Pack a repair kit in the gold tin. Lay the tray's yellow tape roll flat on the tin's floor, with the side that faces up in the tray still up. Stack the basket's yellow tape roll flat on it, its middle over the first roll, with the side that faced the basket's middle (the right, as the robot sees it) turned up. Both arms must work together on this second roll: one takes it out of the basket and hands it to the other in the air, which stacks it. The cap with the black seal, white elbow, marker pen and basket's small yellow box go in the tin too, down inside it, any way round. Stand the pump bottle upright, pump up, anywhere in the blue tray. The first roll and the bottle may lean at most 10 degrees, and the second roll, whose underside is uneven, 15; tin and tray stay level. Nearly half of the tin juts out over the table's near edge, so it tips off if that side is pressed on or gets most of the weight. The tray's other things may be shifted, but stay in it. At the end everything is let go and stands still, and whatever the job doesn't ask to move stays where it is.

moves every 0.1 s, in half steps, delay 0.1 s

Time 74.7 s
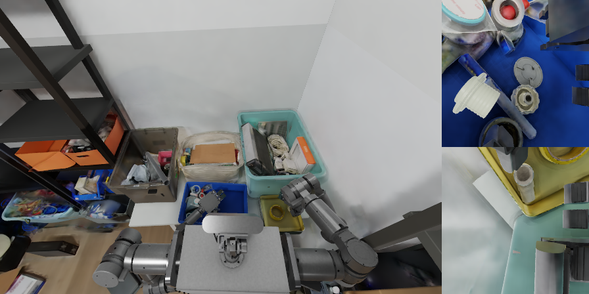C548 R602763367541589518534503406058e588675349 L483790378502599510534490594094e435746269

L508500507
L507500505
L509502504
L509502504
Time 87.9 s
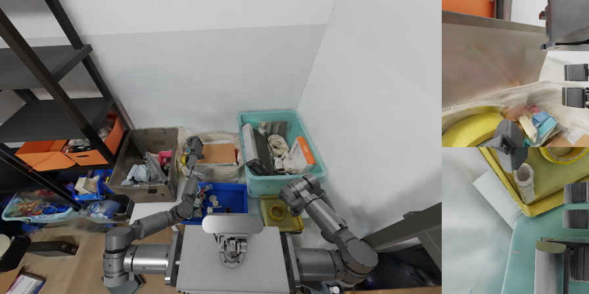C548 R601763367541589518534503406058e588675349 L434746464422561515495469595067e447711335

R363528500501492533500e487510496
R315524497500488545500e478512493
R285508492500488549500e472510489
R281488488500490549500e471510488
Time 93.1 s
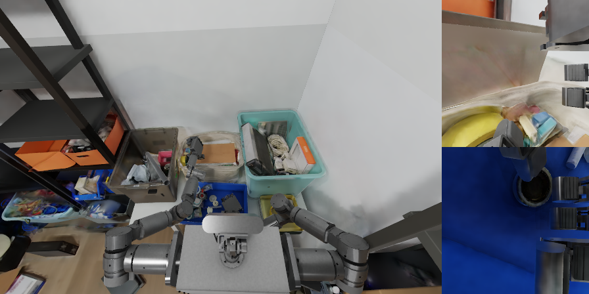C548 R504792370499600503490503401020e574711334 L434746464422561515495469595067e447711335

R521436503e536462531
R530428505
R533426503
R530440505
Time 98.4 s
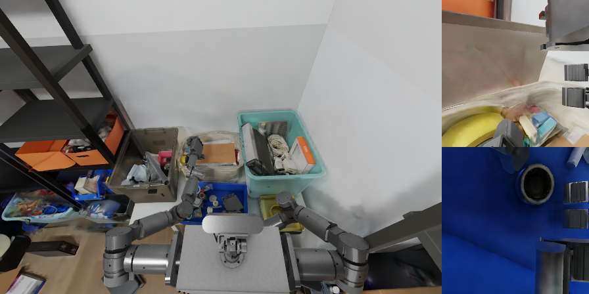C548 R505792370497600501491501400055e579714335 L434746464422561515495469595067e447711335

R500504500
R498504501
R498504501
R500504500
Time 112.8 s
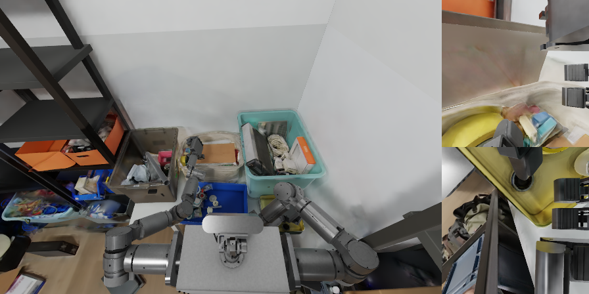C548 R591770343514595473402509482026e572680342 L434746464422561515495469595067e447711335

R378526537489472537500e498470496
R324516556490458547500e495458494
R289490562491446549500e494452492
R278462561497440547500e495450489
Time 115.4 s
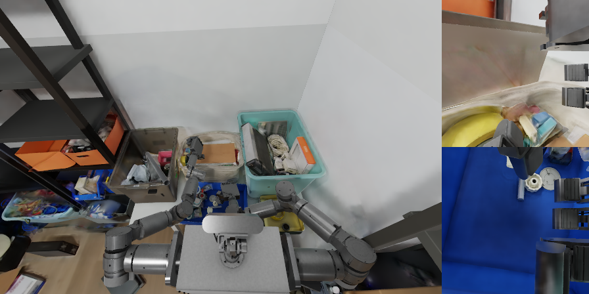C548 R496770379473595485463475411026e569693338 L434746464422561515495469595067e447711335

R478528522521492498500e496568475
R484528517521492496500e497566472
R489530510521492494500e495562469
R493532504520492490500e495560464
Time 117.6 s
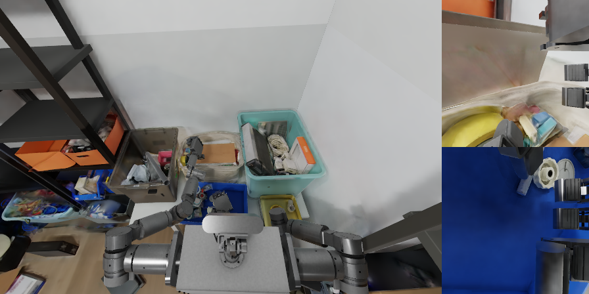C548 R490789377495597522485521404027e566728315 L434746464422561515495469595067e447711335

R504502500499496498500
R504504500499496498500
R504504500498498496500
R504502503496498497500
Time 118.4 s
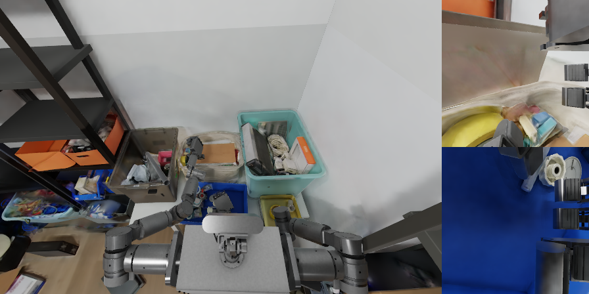C548 R491790377497598520489519403027e571729317 L434746464422561515495469595067e447711335

R503504501
R503502501499498498500
R504502500498496496500
R505504502
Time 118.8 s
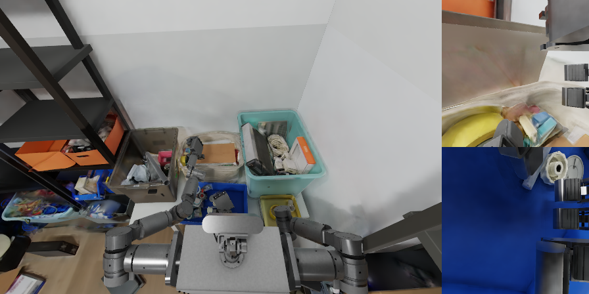C548 R492791378497598519491519402027e573729318 L434746464422561515495469595067e447711335

R504502503
R503502501499498498500
R504504500
R504504500499496498500
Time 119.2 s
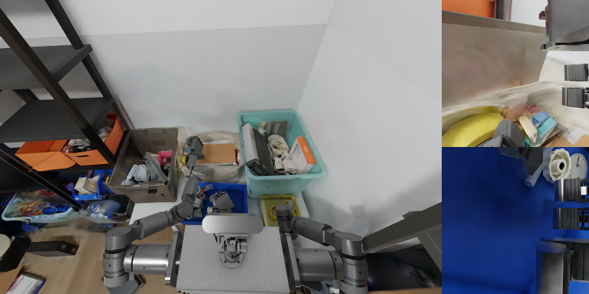C548 R492791378498598518493518402027e574729320 L434746464422561515495469595067e447711335

hold
R503504501499498498500
R503504501498498496500
R504504500498496496500
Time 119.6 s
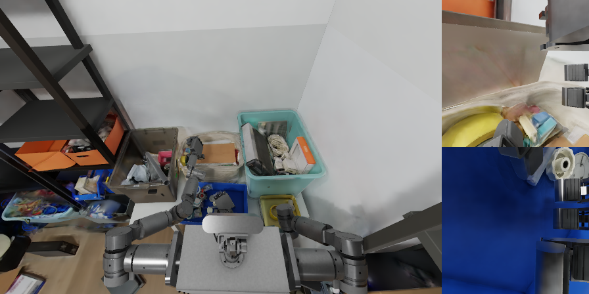C548 R493792378499598518495517402027e576729321 L434746464422561515495469595067e447711335

Re512506501
R503502501
R500504500
R500506500
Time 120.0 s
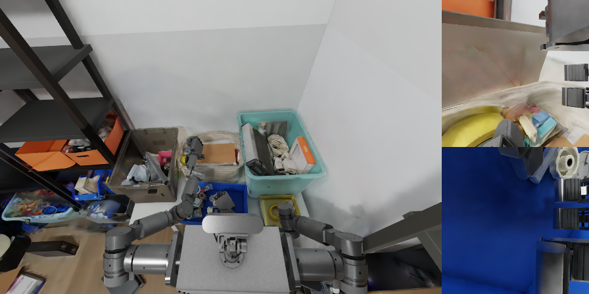C548 R494793378500599517497517401027e577730321 L434746464422561515495469595067e447711335

R500506500
R500504500
R500504500
R500504500
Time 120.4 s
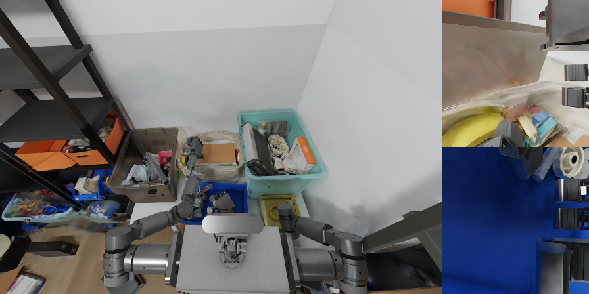C548 R494794378500599517496517401027e577730320 L434746464422561515495469595067e447711335

hold
R500504500
R500504500
R500504500
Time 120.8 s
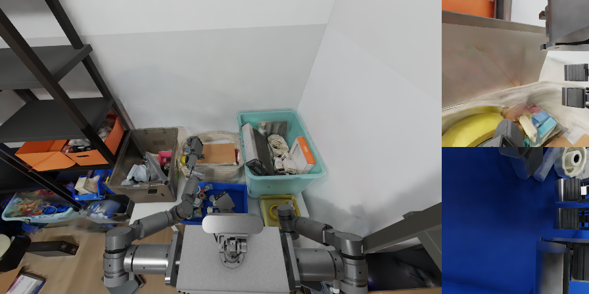C548 R494795378500599517496517401027e576730320 L434746464422561515495469595067e447711335

R500504500
R500504500
R500504500
R500504500
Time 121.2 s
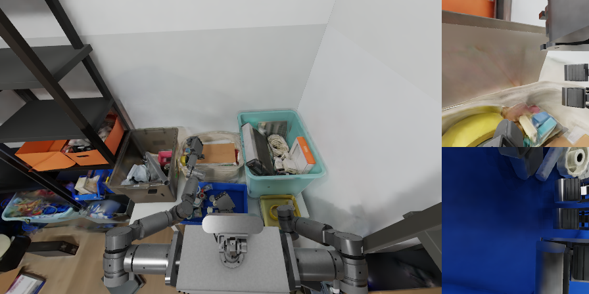C548 R494796378500599517496517401027e576730319 L434746464422561515495469595067e447711335

hold
R497502499
R496502500
R496502500
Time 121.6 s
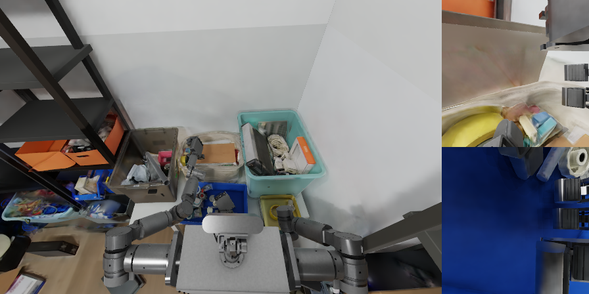C548 R494797378500599517496517401027e575730319 L434746464422561515495469595067e447711335

R496502500
R496502500
hold
R496500500
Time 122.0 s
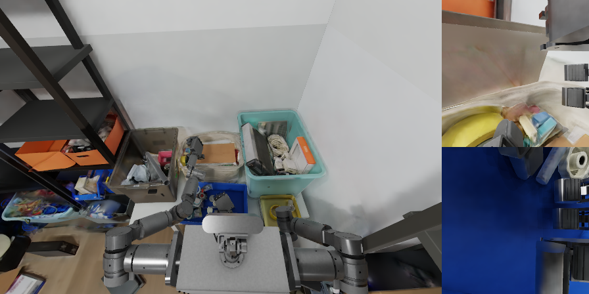C548 R493797378500599517496517401027e574730318 L434746464422561515495469595068e447711335

R496500500
R496500500
R496500500
R495500498
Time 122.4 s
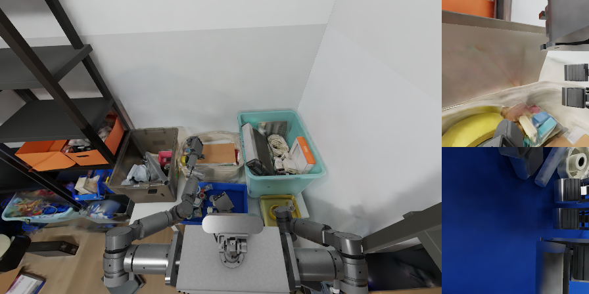C548 R492797378500599517496517401027e573730318 L434746464422561515495469595068e447711335

R496500500
R496500500
R496500500e504506494
R496500500e504506494
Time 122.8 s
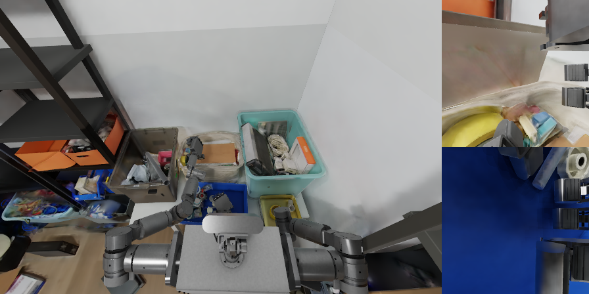C548 R491797378500599517497517401027e572730317 L434746464422561515495469595068e447711335

R496500500
R496500500
R496500500
R496500500
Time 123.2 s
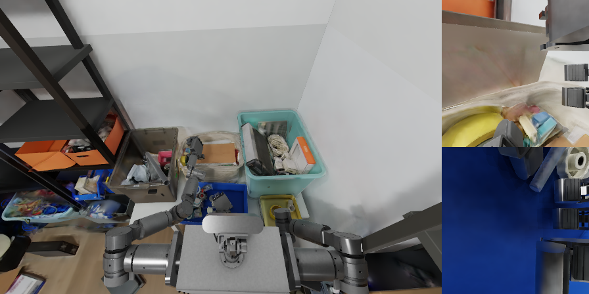C548 R490797378500599517497517401027e571731315 L434746464422561515495469595068e447711335

R496502500
R497504499
R497504499
hold
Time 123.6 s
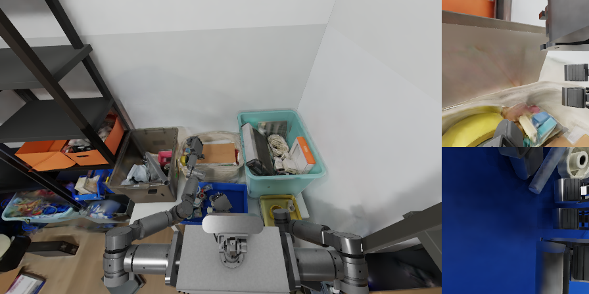C548 R490798378500599517496517401027e570730315 L434746464422561515495469595068e447711335

R498502501
R500504500
R500500500
R500500500
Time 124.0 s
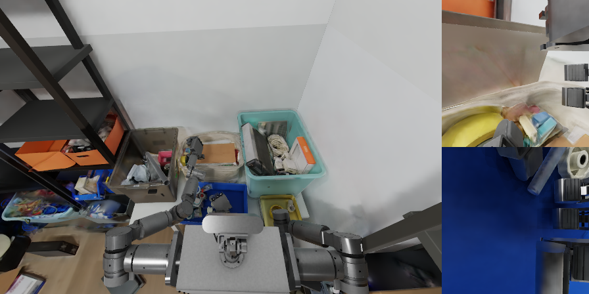C548 R489798378500599517497517402026e569730314 L434746464422561515495469595068e447711335

R499500503
hold
R499498503
R498498501
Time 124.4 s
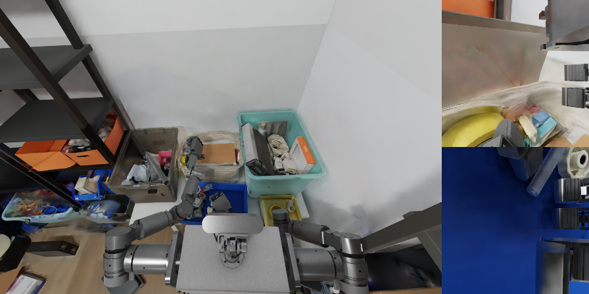C548 R489798378500599517497517401026e569730314 L434746464422561515495469595068e447711335

R496496502
R497496504
R499498503
R499498503
R497496504
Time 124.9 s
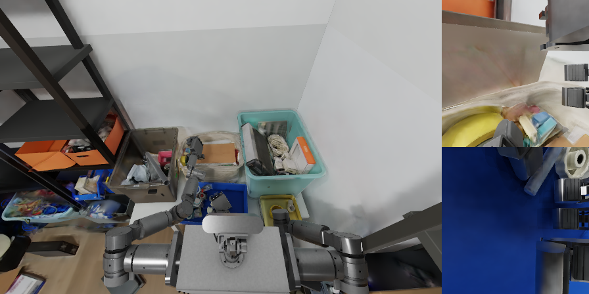C548 R488798379500599517497517401027e568730314 L434746464422561515495469595068e447711335

R497496504
R496498502
R496498502
hold
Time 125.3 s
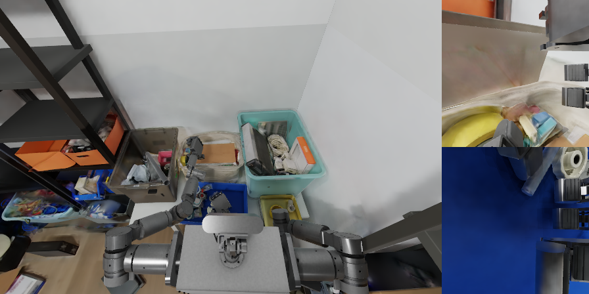C548 R488797379500599517497517401027e568729314 L434746464422561515495469595068e447711335

hold
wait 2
R500500500500500500495
R500500500500500500495
R499502498500500500495
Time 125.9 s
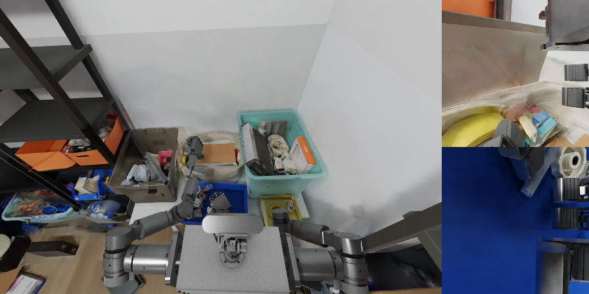C548 R488797379500599517497517401022e567729314 L434746464422561515495469595068e447711335

hold
R501500497500500500495
hold
hold
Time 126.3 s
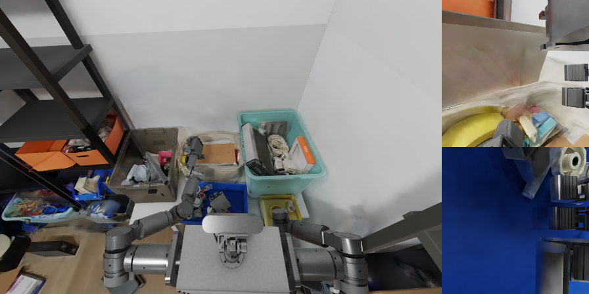C548 R487797379500599517497517401015e567729314 L434746464422561515495469595068e447711335

R499500498
Re503508492
Re505508493
hold
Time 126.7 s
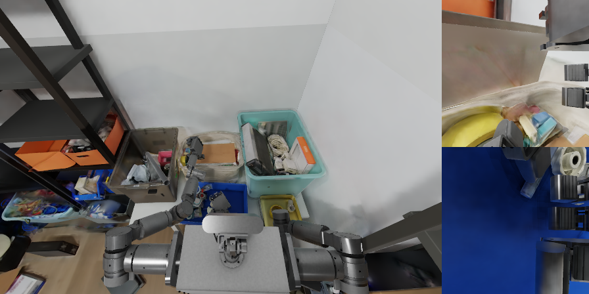C548 R487797379500599517497517401013e568730314 L434746464422561515495469595068e447711335

hold
hold
hold
R500502500
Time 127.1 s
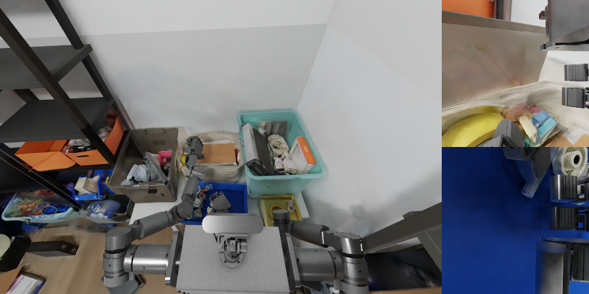C548 R487797379500599517497517401013e568730313 L434746464422561515495469595068e447711335

hold
R500504500
R500500500
R500500500
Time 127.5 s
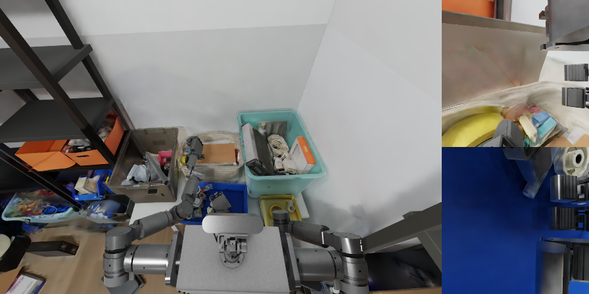C548 R487797379500599517497517401012e568730313 L434746464422561515495469595068e447711335

hold
hold
hold
hold
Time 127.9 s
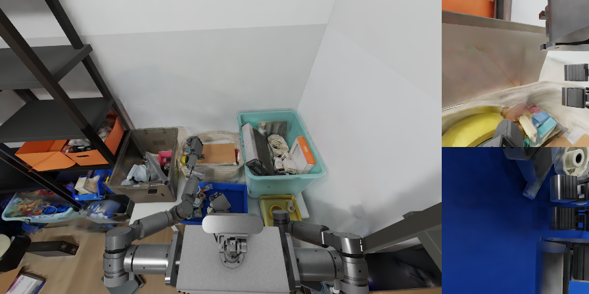C548 R488797379500599517497517401012e568730313 L434746464422561515495469595068e447711335

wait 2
R500498500
R501496497
R501496497
R501498497
R501496497
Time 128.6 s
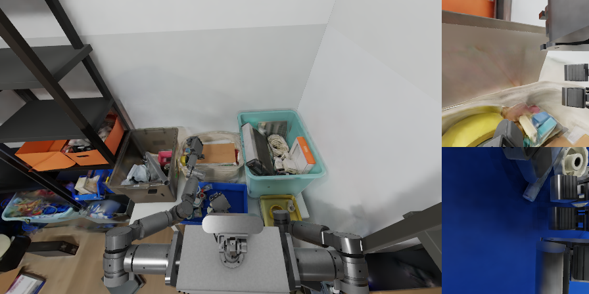C548 R487797378500599517497517401012e568731313 L434746464422561515495469595068e447711335

hold
R504500498498498501511
R506500499498494501511
R506502499498492501505
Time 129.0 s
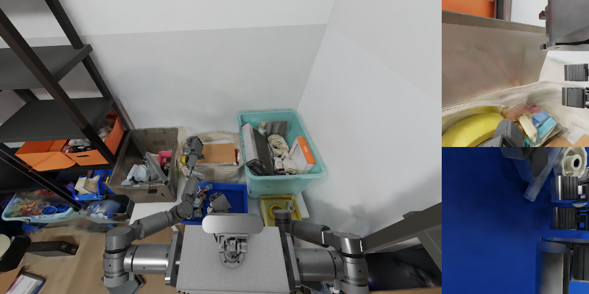C548 R488796377499599516498516401019e570731314 L434746464422561515495469595068e447711335

R506502499497494499500
R506500499497494499500
R504502500e520508503
R504504500500496500500e516508501
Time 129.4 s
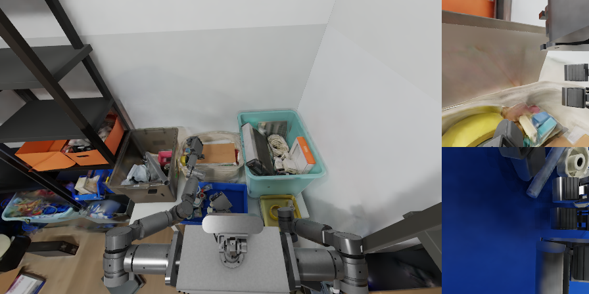C548 R489796377498599515502515401021e575732317 L434746464422561515495469595068e447711335

R504504498498494501500
hold
R503504501
R500506500
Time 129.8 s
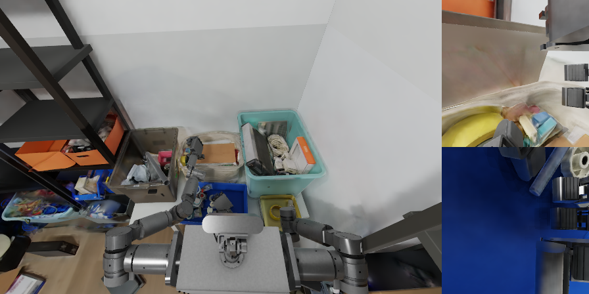C548 R489797377498599514505514401021e577732318 L434746464422561515495469595068e447711335

R500504500
R500504500
hold
R499502498
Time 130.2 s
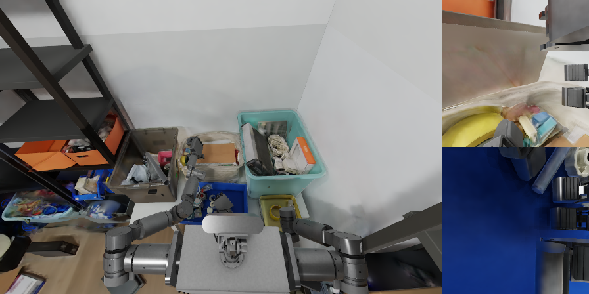C548 R490798378498599514505514401021e577733317 L434746464422561515495469595068e447711335

R499504498
R500504500
R500504500
R500500500500500500505
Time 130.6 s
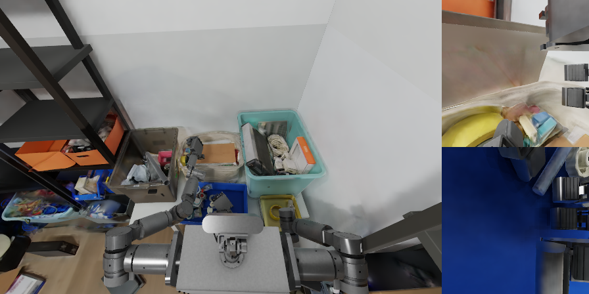C548 R489799378498599514505514401021e576733317 L434746464422561515495469595068e447711335

R500500500500500500505
R498500501
hold
hold
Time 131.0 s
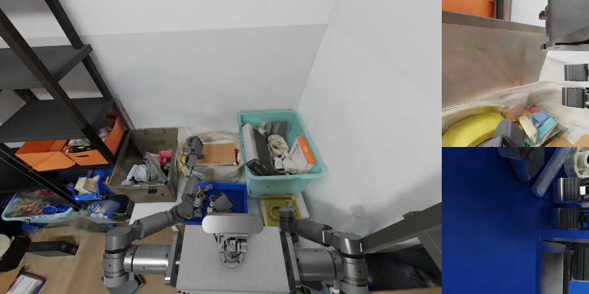C548 R489799378497599514505514401024e576733317 L434746464422561515495469595068e447711335

hold
hold
R502500499500500500496
hold
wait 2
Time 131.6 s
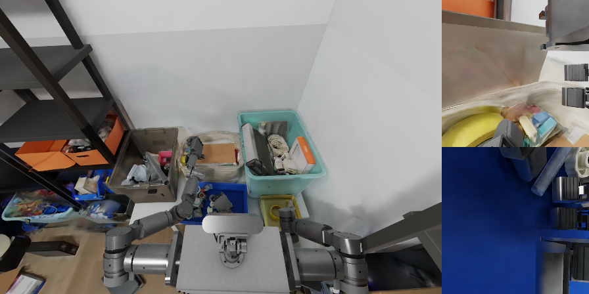C548 R489799377498599514505514401020e576733317 L434746464422561515495469595068e447711335

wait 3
R498502501
R499504503
hold
hold
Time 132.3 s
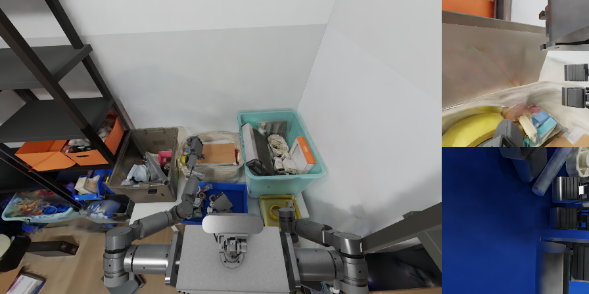C548 R489799378497599514505514401020e576732317 L434746464422561515495469595068e447711335

hold
R500500500500500500492
R500502500500500500492
hold
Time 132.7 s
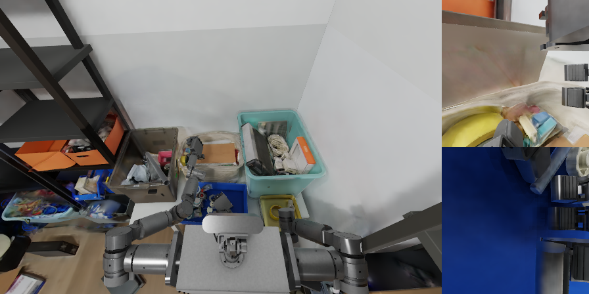C548 R489799378497599514505514401013e576732317 L434746464422561515495469595068e447711335

hold
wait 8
R500500500
R500502500
R500502500
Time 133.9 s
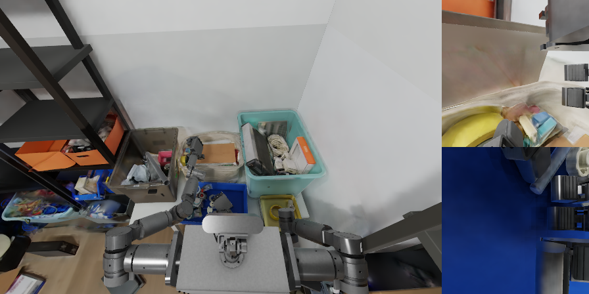C548 R489799378497599514505514401013e575732316 L434746464422561515495469595068e447711335

R500500500
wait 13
R500500500500500500495
R500500500500500500495
hold
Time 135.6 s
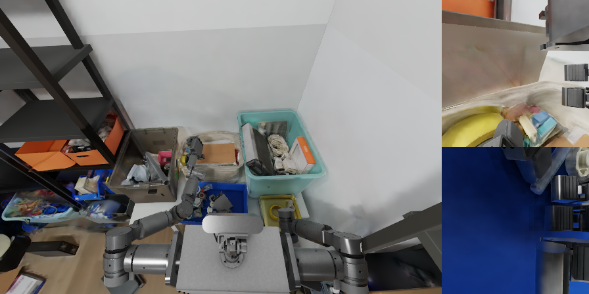C548 R489799378497599514505514401008e575732316 L434746464422561515495469595068e447711335

R500500500500500500507
R500500500500500500505
hold
R500500500500500500505
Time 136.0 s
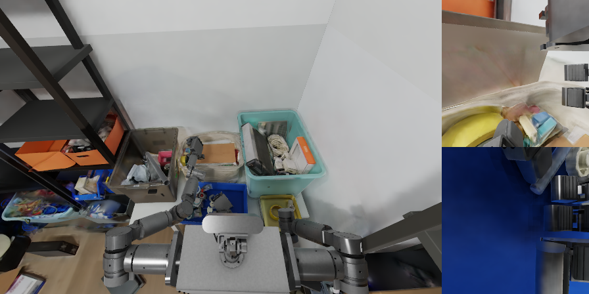C548 R489799378497599514505514401008e575732316 L434746464422561515495469595068e447711335

R500500500500500500506
R500500500500500500505
R500500500500500500505
R500500500500500500505
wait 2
R500500500500500500505
R500500500500500500506
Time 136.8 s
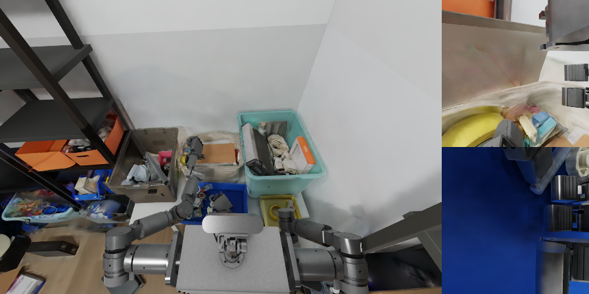C548 R489799378497599514505514401007e575732316 L434746464422561515495469595068e447711335

R500500500500500500506
R500502500500500500506
R500502500500500500506
R500500500500500500507
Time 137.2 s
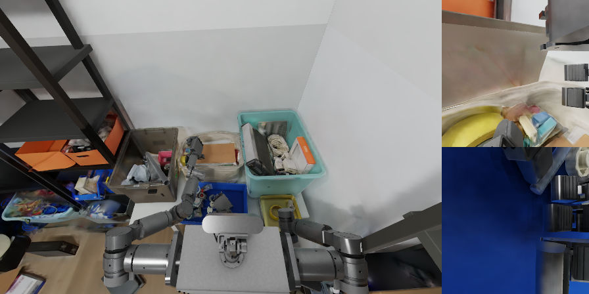C548 R489799378497599514505514401006e575732316 L434746464422561515495469595068e447711335

R500500500500500500506
R500500500500500500506
R500500500500500500506
R500500500500500500506
R500500500500500500506
R500500500500500500507
R500500500500500500507
R500500500500500500506
R500500500500500500505
R500500500500500500505
